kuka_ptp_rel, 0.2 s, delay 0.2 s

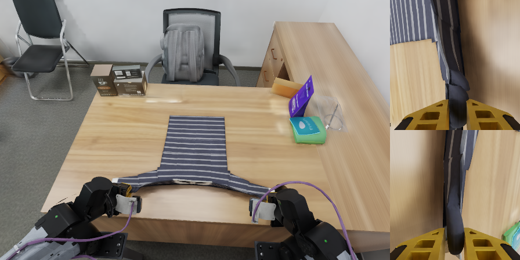R joints 31 20 18 -48 12 -67, 163 -271 85, 65 15 -75, 76 0 65, 11. L joints -36 23 17 -40 -5 66, 164 230 89, 61 -33 -72, -75 4 -65, 11. Camera -72 -22 818, 58 3 -81, 6 -100 0

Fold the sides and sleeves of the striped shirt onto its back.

R: PTP_REL {A1 0.01, A2 1.12, A3 -0.28, A4 0.30, A5 -0.52, A6 0.32}
R: GRIP(0.0)
L: PTP_REL {A1 -0.53, A2 1.15, A3 -0.23, A4 0.47, A5 -0.01, A6 -0.97}
L: GRIP(0.0)
